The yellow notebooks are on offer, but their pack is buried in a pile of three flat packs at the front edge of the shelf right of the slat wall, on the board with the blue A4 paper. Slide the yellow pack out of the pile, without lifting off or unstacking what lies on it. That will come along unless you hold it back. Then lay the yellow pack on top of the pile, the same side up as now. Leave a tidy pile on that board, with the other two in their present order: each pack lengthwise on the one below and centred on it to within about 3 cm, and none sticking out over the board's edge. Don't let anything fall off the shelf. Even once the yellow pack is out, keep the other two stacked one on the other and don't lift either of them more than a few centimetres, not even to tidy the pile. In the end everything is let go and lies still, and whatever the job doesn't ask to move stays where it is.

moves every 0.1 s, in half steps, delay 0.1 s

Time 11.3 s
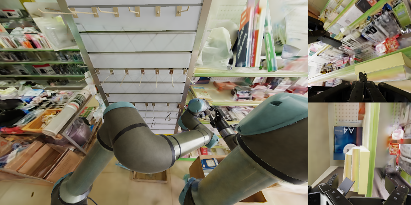C542 R608641383490501600500600499088 L602634391560555558431500572000

R499502506
R501502507
R501502507
R501502503
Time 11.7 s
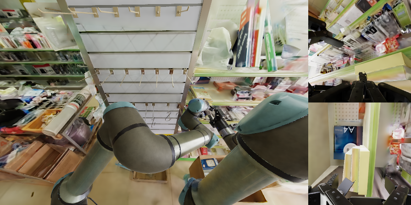C542 R608641384490501599500600499088 L602634391560555558431500572000

hold
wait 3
L498504510
L493508521
L494506524
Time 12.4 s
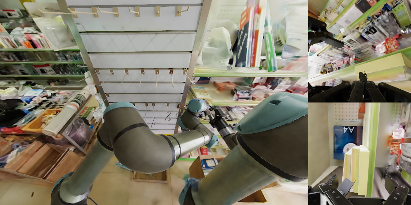C542 R608641384490501599500600499088 L602635391560555558431500572000

R499502508502500501492 L493504525501502498500
R496504514502500501492 L492504527
R494502519501500498492 L490506533
R495500515 L494504524
